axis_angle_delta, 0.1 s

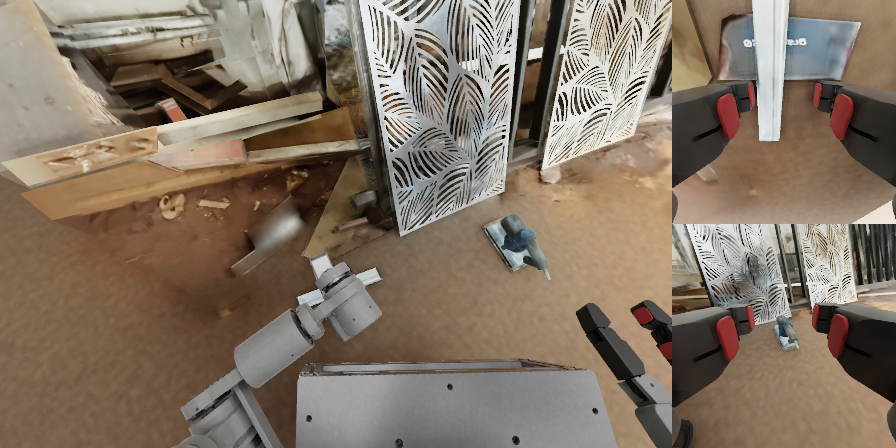R 278 -434 318, 93 2 -38, 2 -100 0, 106. L 343 195 18, 0 0 -100, -94 -34 0, 106. Camera 261 199 941, 35 -2 -94, -2 -100 2

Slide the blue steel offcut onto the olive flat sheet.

right position: 0.0 0.0 0.0
left position: 0.0 -0.3 0.0; gripper: 10.6
